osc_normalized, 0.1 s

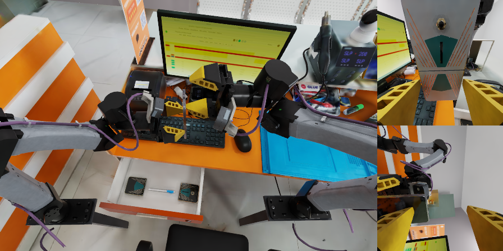R 214 -38 360, -3 100 9, -1 -9 100, 93. L 220 -6 233, 0 -100 -1, -100 0 2, 70. Camera -84 -22 707, 52 -1 -86, -2 -100 1

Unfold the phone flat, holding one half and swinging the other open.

[0.000, -0.063, -0.006, 0.001, 0.027, 0.003, -1.00, 0.005, 0.002, -0.001, 0.000, 0.000, 0.000, -0.20]
